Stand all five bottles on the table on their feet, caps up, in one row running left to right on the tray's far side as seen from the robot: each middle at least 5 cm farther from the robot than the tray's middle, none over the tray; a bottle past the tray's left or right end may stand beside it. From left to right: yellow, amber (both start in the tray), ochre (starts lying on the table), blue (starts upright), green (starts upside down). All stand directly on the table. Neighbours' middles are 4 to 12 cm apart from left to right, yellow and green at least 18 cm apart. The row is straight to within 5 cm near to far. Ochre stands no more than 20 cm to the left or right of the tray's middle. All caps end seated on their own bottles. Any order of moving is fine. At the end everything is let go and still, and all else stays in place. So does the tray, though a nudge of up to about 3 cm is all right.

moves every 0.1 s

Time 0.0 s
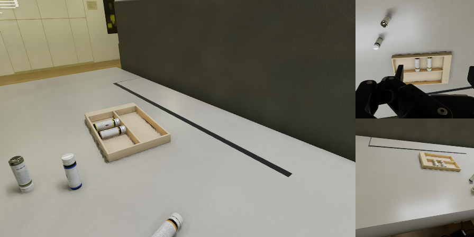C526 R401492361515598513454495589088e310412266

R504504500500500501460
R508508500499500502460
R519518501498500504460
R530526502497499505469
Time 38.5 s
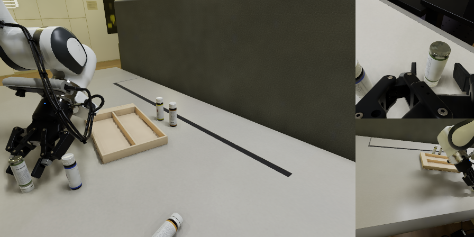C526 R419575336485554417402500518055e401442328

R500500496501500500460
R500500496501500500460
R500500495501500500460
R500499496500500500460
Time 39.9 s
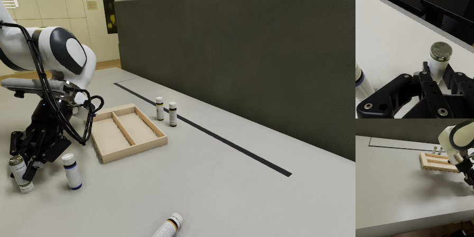C526 R419575335485555418402500518024e401441327

R500479500505498499490
R499473499509497499490
R499479499516495498490
R500485497522493498490
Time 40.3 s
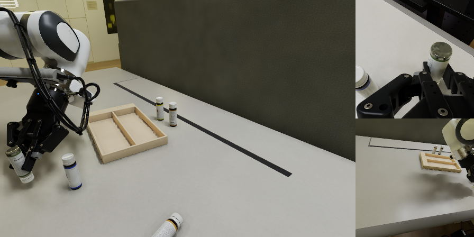C526 R420571337488563423401501516024e397433322

R500491495525492498490
R499494493526491498490
R498494494527490498490
R498494495527490498490
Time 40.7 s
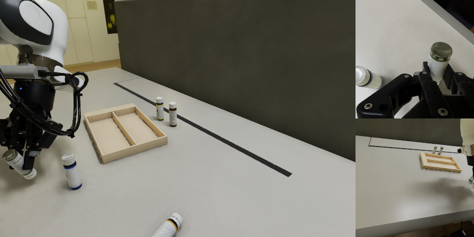C526 R420571337494582443401500510024e390421312

R498493496527489499490
R499493497526489499490
R500493498526490499490
R501493499526490499490
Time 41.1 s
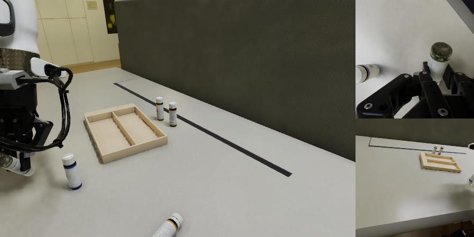C526 R419571337498595468400499502024e382413303

R501493500527490499490
R501493501527491500490
R502493501527491501490
R503493502527491501490
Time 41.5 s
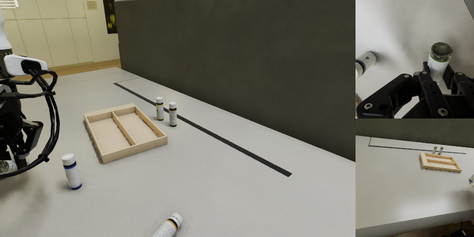C526 R417570337498600495400498493024e378410295

R505494502527491501490
R507495502527492501490
R507497505528492502490
R507498510530492503490
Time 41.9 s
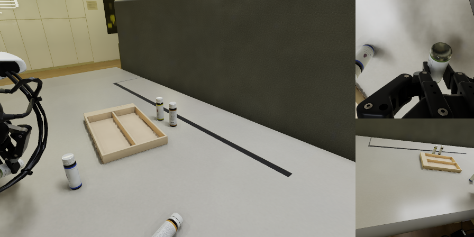C526 R416569333496598517401499484024e380411280

R508500516532492505490
R510502520534492505490
R512509522530494504490
R514514521525495503490
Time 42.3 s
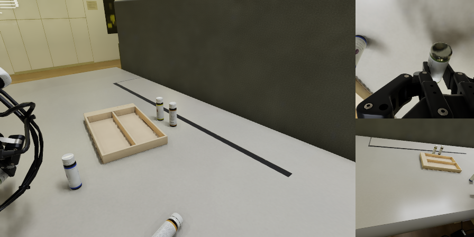C526 R415571334489591541403498478024e386421255

R515519519519496503490
R515517515513497502490
R514517510508498501490
R513517506505498500490
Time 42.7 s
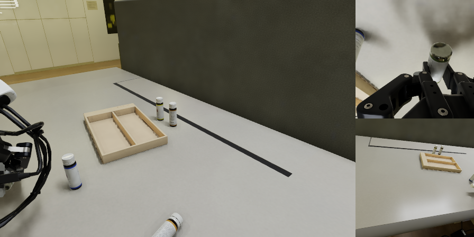C526 R415574337486584552403499477024e391432244

R512518503502498499490
R512518503
R513517503
R514517503
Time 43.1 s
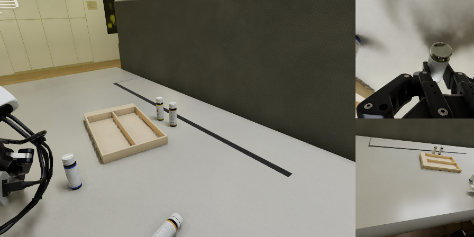C526 R415577338485584552403498476024e393435244

R514517502
R513515502
R513512502
R512510502
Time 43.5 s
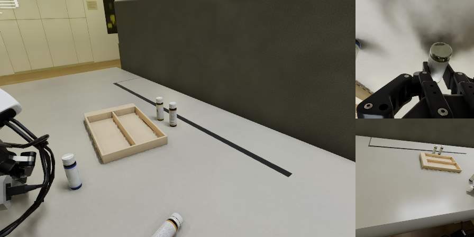C526 R415578338485584552403498476024e395436244

R513509502
R512509502
R512509502
R510508502
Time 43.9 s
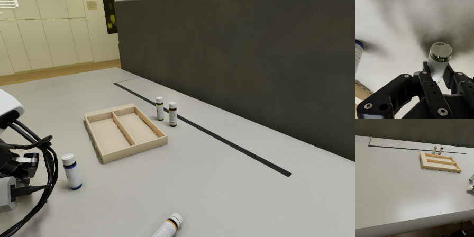C526 R417580338486584552403499475024e396437245

R507506502
R504503501
hold
hold
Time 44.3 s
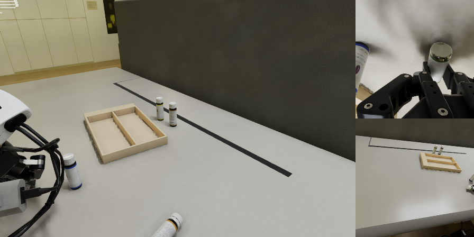C526 R419581338486584553403500475024e398439245

hold
R499499499
R499499499
R499499499
R499499499
R499499499
R499499499
R499499499
R499500499
R499501499
R499501499500500500514
R499501499500500500512
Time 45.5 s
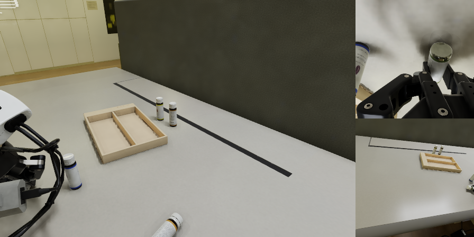C526 R419581338486584553403500475027e398439245

R499501499500500500512
R499501499500500500505
hold
hold
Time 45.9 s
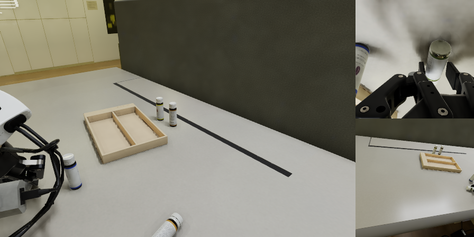C526 R419581338486584553403500475035e398439245

hold
hold
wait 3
R500493500500500500514
R500487500500500500514
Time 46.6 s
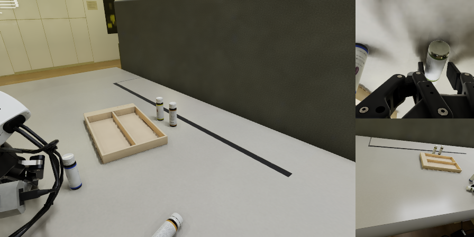C526 R418581338486584553403500475042e397439245

R500481500496500499512
R500476498492500499500
R499481496484500497500
R498487493477500496500
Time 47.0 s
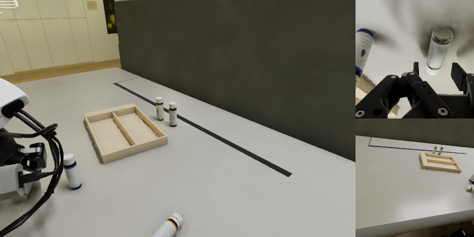C526 R419577339488586550403502474050e395433250

R498492492471501495500
R502494492469501493500
R506493491468502491500
R509491491469502490500
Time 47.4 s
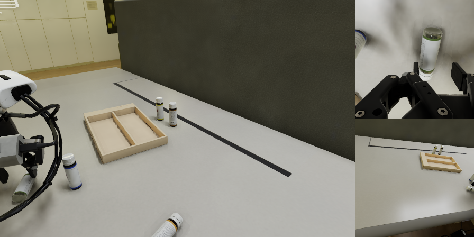C526 R416578339491596525404498472050e393420277

R510489492470503489500
R510488493471504490500
R509489493471504491500
R508491494470504491500
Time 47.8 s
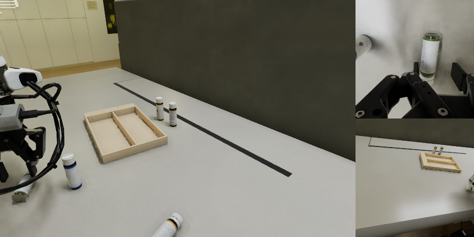C526 R417577338500600499404500472050e383413302

R508493494470504491500
R508495494471504492500
R508497492471504492500
R509498492471504492500
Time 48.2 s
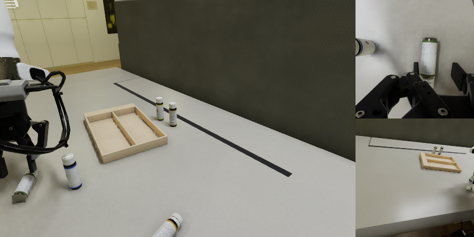C526 R418574337508596472404500472049e376412312

R508500493471503492500
R507503494472503492500
R506509495472503492500
R505514496472503492500
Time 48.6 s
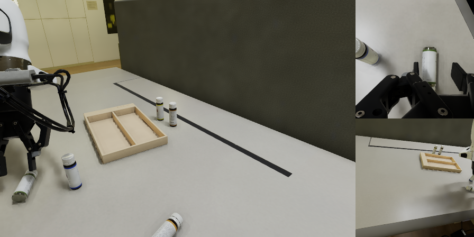C526 R418573336515585449404500472049e376416320

R505518497476503494500e525536540
R504519498481503495500e524535534
R504517498487503497500
R503515498491503498500
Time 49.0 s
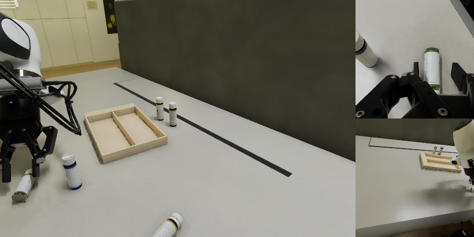C526 R419577335518575437404499472049e380423328

R502512498494503498500
R500510499495503498500
R499508498496503498500
R499508498496502498500
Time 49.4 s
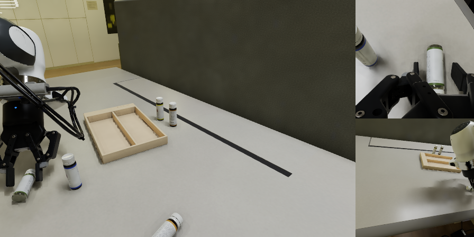C526 R420580336518575436404499473049e382425330

R499506498496502498500
R499505498496502498500
R498504498496503499500
R498503498496502499500
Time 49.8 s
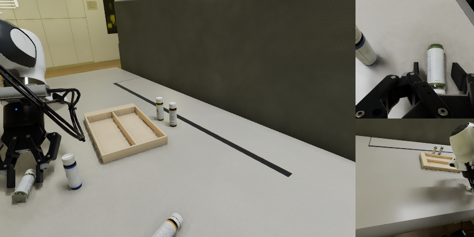C526 R420581335518574436404500473049e383426330

R498503498496502499500
R498503498496502499500
R498503499497502499500
R498502500
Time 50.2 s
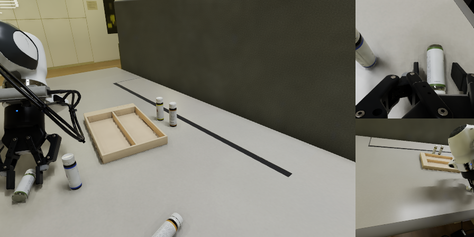C526 R420581335518573433403500474049e383427331

hold
hold
hold
hold
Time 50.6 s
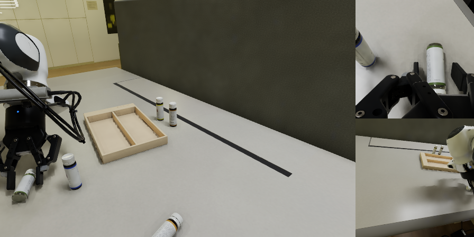C526 R420582335518572433403500474049e384428332

hold
R499499499500501500460
R499499499500501500460
R499499500500501500460
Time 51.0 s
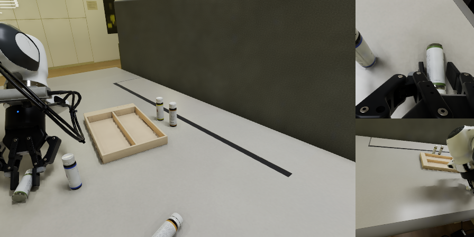C526 R420582335518572433403500474031e384428332

R499499500500500500464
R499499500500500500474
R499499500500500500476
R499499500500500500476
R499499500500500500476
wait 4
R500493499
R500486500
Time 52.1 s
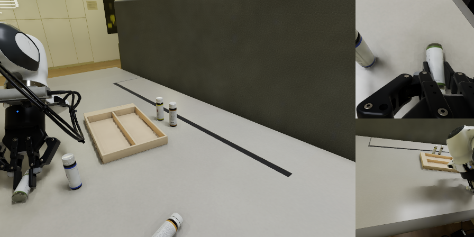C526 R420581335518572432403500475024e383427331

R503467501504502501490
R506450502508503502490
R515433502513505504490
R522421500518507505490
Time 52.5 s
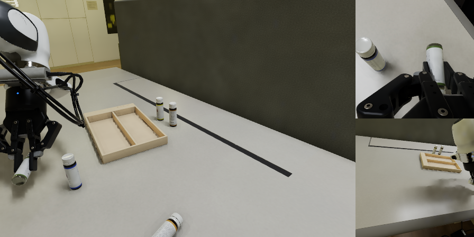C526 R422570338513576437402501481024e379420325

R531427501521508505490
R537437502523508504490
R541461506523507503490
R543481508523506502490
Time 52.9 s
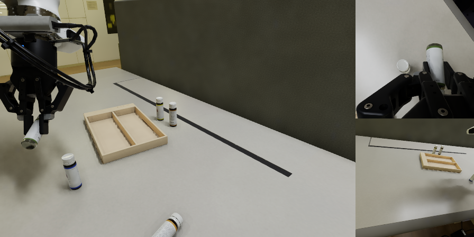C526 R433551340504588453400500492024e371410311

R536496508518505501490
R541502510517504501490
R546504513516504500490
R550504515516504500490
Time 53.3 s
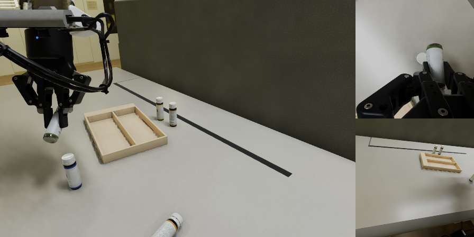C526 R442549342500595468400500499024e372409307

R555506515516505500490
R557508514516505499490
R560508515516505499490
R547508510512503499490
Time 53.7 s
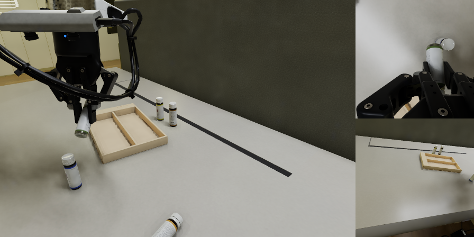C526 R455549346498598483400499507024e378411307

R548508511512502498490
R550508512512503498490
R556507514514504497490
R548507511511503498490
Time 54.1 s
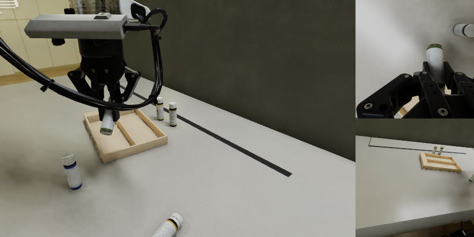C526 R466549349498600494401499513024e384414306

R550507511512503497490
R552508513513503497490
R557507515515504496490
R549507511512503497490
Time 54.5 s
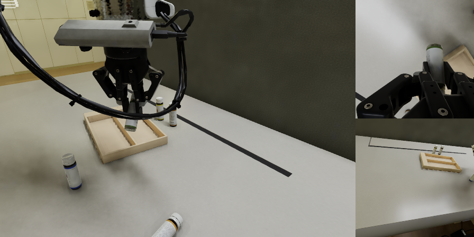C526 R477549353499600506402498518024e390418305

R551508510512503496490
R554508511513504495490
R559507513514505495490
R547508508511503495490
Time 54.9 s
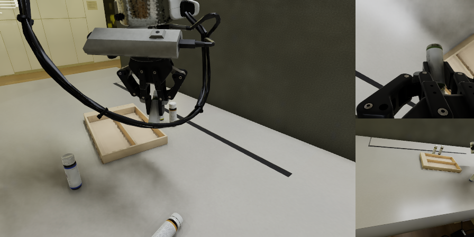C526 R489549356502599517403498524024e396423303

R549508508511503495490
R552508510513504494490
R555507511514505494490
R559507510516506493490
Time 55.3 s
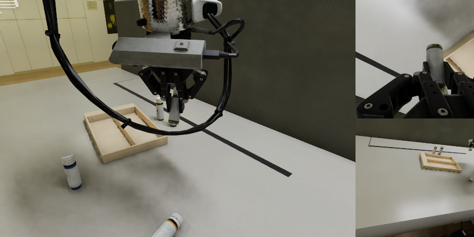C526 R500549360506596528404497529024e402428301

R562508509517507492490
R554508507515506492490
R554516506515507491490
R554523507517508490490
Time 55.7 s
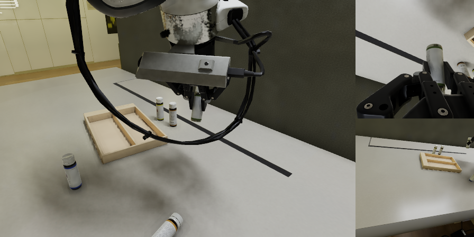C526 R512550363514590542407497536024e409435297

R544522505513507491490
R540532502513507491490
R537538500513507491490
R534539500513507491490
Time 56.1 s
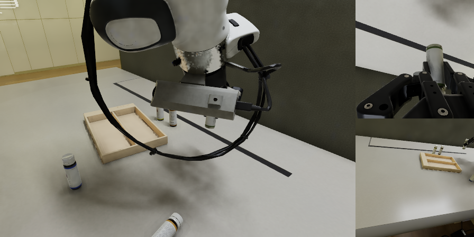C526 R520557366522582553409497542024e415445292

R530540497512507490490
R526538495511507490490
R523533495510507491490
R520527494508506492490
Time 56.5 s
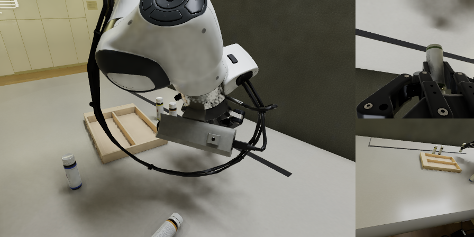C526 R524566368529574560412497547024e420456286

R517523493505505493490
R515520492503504494490
R513518492501503495490
R512517492500502495490
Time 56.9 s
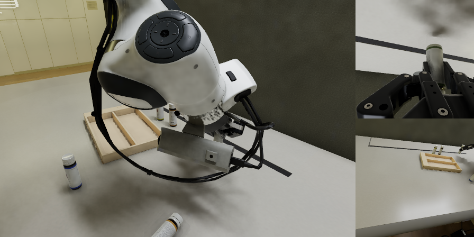C526 R525570368532571563413496549024e422462282

R511516492500502495490
R510516491499502495490
R510517490499502496490
R509515490499502496490
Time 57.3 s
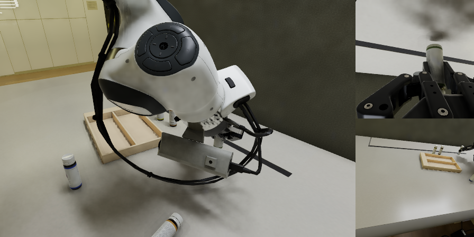C526 R525572368533570564413496549024e423465282

R509513490498501496490
R509510490498501496490
R509509490498501496490
R509509490498501496490
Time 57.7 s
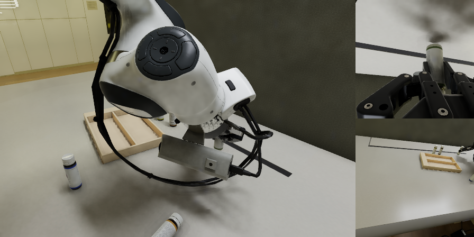C526 R526573368533569564413496550024e423466282

R508509490498501496490
R507509492498501497490
R505507494
R503503497
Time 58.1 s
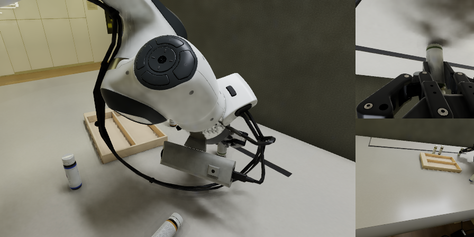C526 R527575366536569562414499551024e423468281

hold
hold
R500498501
hold
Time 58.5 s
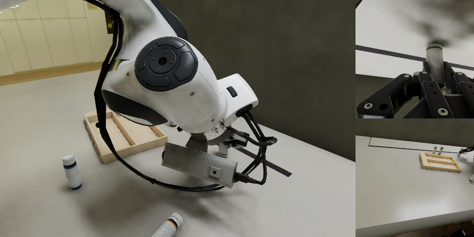C526 R528575365536569562414500550024e423468281

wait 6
R499501501
R499503500
R499504500
R499504500
R499504500500500500514
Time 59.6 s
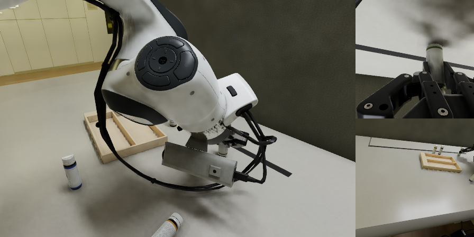C526 R528575366536569562414500550024e423468282

R499504500500500500512
R499504499500500500512
R499504499500500500505
R500503499
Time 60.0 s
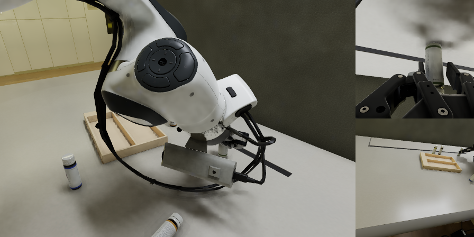C526 R527575366536569562413500550036e423468281

R500502499
hold
hold
hold
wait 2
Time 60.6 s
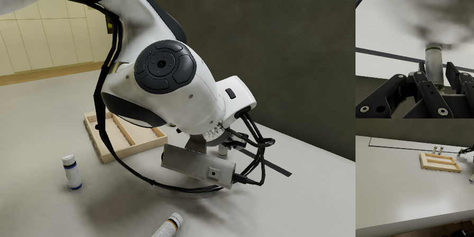C526 R527576366536569562414500550035e423469281

R499494496500500500516
R497489493500500500516
R491477485499500501514
R485466478497500502500
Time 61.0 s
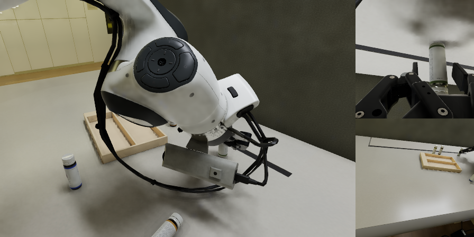C526 R528574364537569562414500551052e423467281

R479465474491500506500
R475469473485500510500
R471480473479500514500
R472488473475501516500
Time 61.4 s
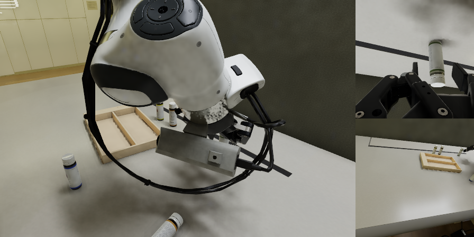C526 R525568358532578554414500551052e420455285

R473491471473502517500
R474493468473502517500
R473495462474503516500
R474497458474503516500
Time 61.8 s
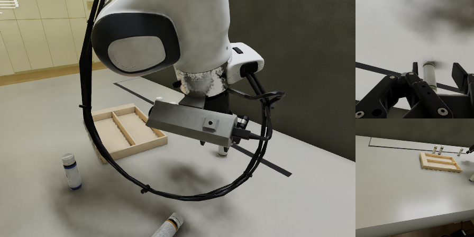C526 R519568350519593531415500552052e414445300

R474499455475503516500
R474500455475503517500
R474499456476504517500
R475499458476504517500
